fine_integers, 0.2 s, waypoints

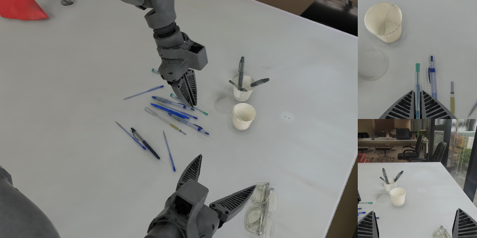R 341 -266 182, 94 -1 -35, 0 -100 3, 119. L 548 -49 63, 0 -34 -94, -100 0 0, 7. Camera 18 -372 825, 49 34 -81, 57 -82 0
34098,-26648,18161,25683,254,17732,11866,54771,-4892,6274,20296,-20361,3633,732

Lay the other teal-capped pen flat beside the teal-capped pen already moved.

34098,-26648,18161,25683,254,17732,11866,56632,-1908,5969,20692,-20005,3695,313
